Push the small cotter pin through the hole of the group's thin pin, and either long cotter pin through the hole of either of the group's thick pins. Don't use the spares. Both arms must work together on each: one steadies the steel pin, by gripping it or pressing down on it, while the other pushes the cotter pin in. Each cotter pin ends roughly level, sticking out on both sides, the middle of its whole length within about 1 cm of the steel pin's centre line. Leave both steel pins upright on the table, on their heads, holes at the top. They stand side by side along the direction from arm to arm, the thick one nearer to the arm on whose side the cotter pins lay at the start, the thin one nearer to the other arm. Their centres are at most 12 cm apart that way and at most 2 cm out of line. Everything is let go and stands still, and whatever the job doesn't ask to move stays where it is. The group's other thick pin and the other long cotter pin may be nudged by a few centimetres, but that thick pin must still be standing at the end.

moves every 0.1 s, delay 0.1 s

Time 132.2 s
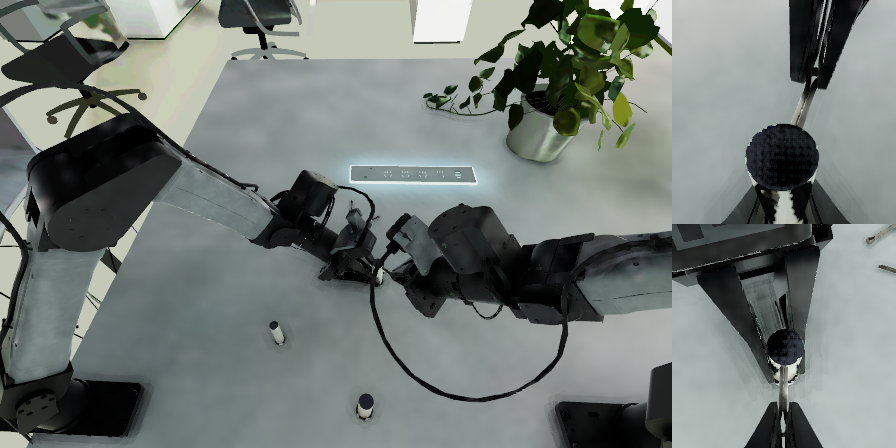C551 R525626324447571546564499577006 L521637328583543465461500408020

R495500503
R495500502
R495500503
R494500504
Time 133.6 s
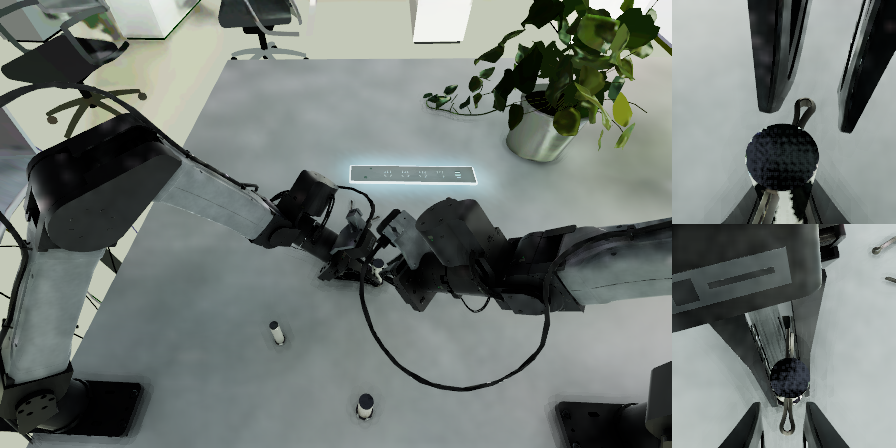C551 R523626325447573544564500577021 L521637328583543465461500408020

R522468486502499501500 L500494500499500500526
R520471488502499502500 L500493500500500500519
R514487499502493501500 L492484506500500498509
R511505509501487499500 L483478512500500497508
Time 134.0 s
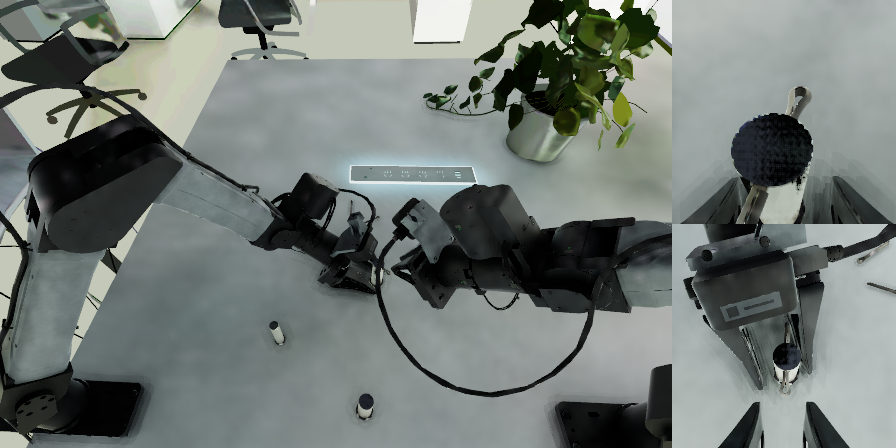C551 R527615323444570544563502577021 L520639327581546465462497408048

R509513512500484497500 L475467516501501496500
R503514509500482497500 L467460522501500495500
R498511508501481498500 L466453524503500492500
R495503506503485500500 L478454519505502490500
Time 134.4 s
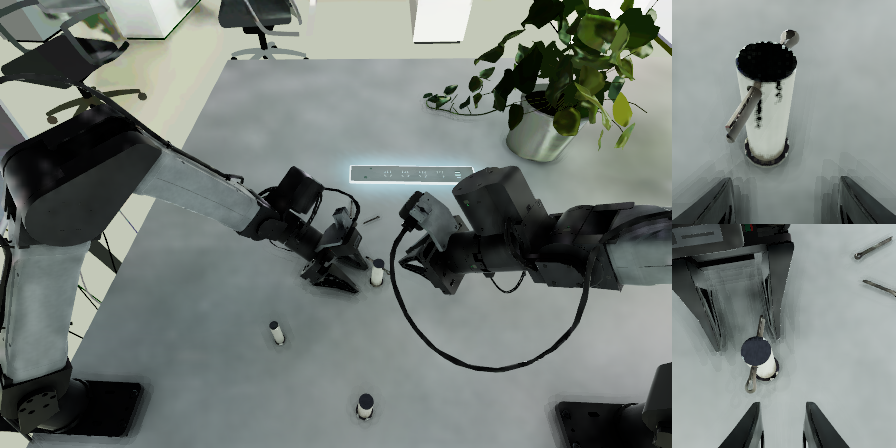C551 R530620328441573535554502584021 L509638330579550466465491407051

R495502510503484501500 L484447507506497489500
R495504513503482500500 L485441497506492490500
R497505513503484500500 L488444496504490492500
R496507512503481500500 L489447496503484494500
